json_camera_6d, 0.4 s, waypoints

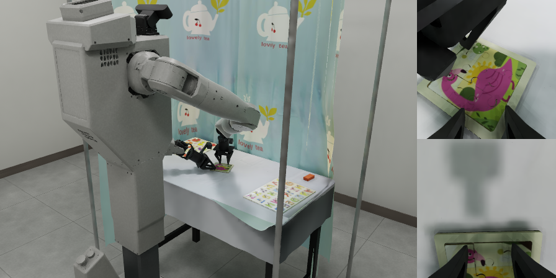R 87 127 2171, 4 88 47, 93 13 -34, 43. L 23 148 2124, 80 47 37, 21 35 -91, 39. Base. Head 0 51. Camera 883, 0 -94 -34
{"right": {"position": [0.087, 0.127, 2.171], "rotation": [0.364, -0.450, 0.816, 0.930, 0.135, -0.341], "gripper": 0.043}, "left": {"position": [0.023, 0.148, 2.124], "rotation": [0.557, -0.811, -0.180, 0.212, 0.348, -0.913], "gripper": 0.039}, "base": [0.000, 0.000, 0.000], "head": [0.000, 0.896]}

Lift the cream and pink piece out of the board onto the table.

{"right": {"position": [0.086, 0.144, 2.165], "rotation": [0.362, -0.445, 0.819, 0.931, 0.133, -0.339], "gripper": 0.044}, "left": {"position": [0.015, 0.159, 2.125], "rotation": [0.582, -0.796, -0.166, 0.212, 0.345, -0.914], "gripper": 0.040}, "base": [0.000, 0.000, 0.000], "head": [0.000, 0.895]}
